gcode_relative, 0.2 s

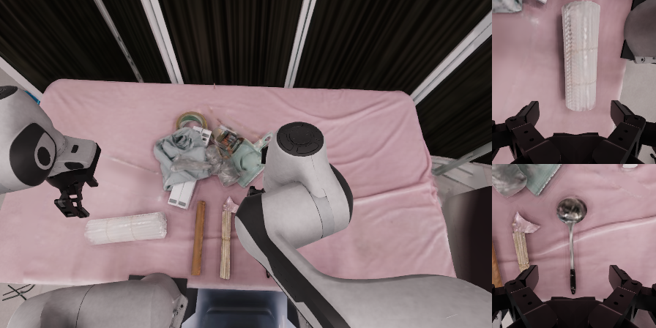R 253 -70 180, -7 0 -100, 3 -100 0, 85. L 240 412 175, -29 -5 -96, -94 -16 29, 85. Camera 89 4 855, 38 1 -93, 6 -100 1

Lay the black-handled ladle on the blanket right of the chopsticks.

T1 G91 G1 X-0.5 Y0.3 Z-0.7 A0.0 B0.0 C0.0 S84.6
T2 G91 G1 X0.0 Y0.0 Z0.0 A0.0 B0.0 C0.0 S84.8
